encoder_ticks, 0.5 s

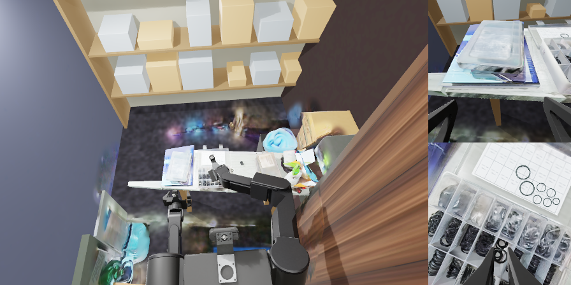R joints -61 12 88 -75 -73 -42 48, 545 1 55, 44 17 -88, 37 -93 1, 14. L joints -5 -5 0 104 4 0 -32, 440 216 60, 92 -2 -39, -3 -100 -1, 99. Camera -86 23 1335, 55 -2 -83, -8 -100 -3
1351,2185,3049,1193,1220,1569,2589,14,1989,1996,2049,3232,2092,2046,1686,99

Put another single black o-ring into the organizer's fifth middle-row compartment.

1356,2177,3038,1203,1218,1548,2586,9,1989,1996,2049,3232,2092,2046,1686,99
